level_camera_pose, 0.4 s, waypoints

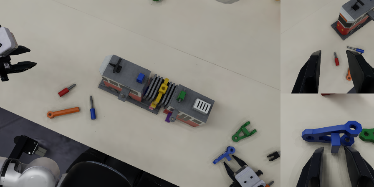R 266 928 31, -44 51 74, 79 -17 59, 27. L -266 691 267, 65 68 34, 46 0 -89, 35. Camera 946, 0 97 25, 100 0 0
R566732258456551574579483559027 L434673317565568534546500411035

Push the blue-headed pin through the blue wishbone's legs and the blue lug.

R566732259456549575579482558028 L434673317565568534547499412035
